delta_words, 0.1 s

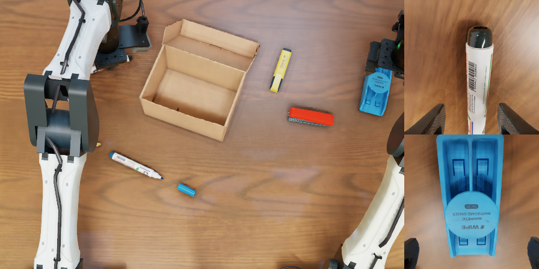R 435 846 429, 1 100 3, 96 -1 -29, 84. L -199 888 484, -15 99 5, 36 10 -93, 41. Camera 914, 3 95 32, 100 -3 0

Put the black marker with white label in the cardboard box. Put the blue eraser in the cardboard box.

R left 3 down 28 near 8 tipnear 3 tipleft 1 open 1 L right 2 down 14 near 2 tipnear 1 close 1
